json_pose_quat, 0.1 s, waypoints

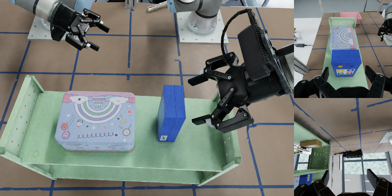R 354 -77 255, 27 87 -40, -95 30 0, 88. L 679 148 420, -2 -74 -67, -100 2 0, 88. Camera 889 38 807, -49 5 -87, 1 100 5
{"right": {"position": [0.354, -0.077, 0.255], "rotation": [0.441, -0.496, 0.675, 0.324], "gripper": 0.088}, "left": {"position": [0.679, 0.148, 0.420], "rotation": [0.289, 0.638, -0.655, 0.283], "gripper": 0.088}}

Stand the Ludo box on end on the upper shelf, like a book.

{"right": {"rotation": [0.442, -0.498, 0.673, 0.321]}, "left": {"position": [0.680, 0.180, 0.448], "rotation": [0.290, 0.639, -0.654, 0.283]}}
